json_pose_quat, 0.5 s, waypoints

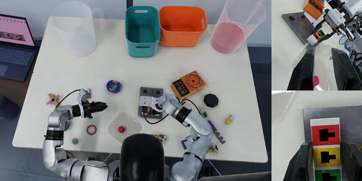R 307 -40 36, 1 42 -91, 100 -7 -2, 33. L 280 157 155, 34 -90 -26, -65 -43 63, 20. Camera -16 21 990, 41 1 -91, 5 -100 1
{"right": {"position": [0.307, -0.040, 0.036], "rotation": [0.151, -0.716, -0.665, -0.149], "gripper": 0.033}, "left": {"position": [0.280, 0.157, 0.155], "rotation": [0.497, 0.771, -0.195, 0.348], "gripper": 0.020}}

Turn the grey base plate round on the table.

{"right": {"position": [0.317, -0.024, 0.036], "rotation": [0.130, -0.799, -0.562, -0.171], "gripper": 0.016}, "left": {"gripper": 0.022}}
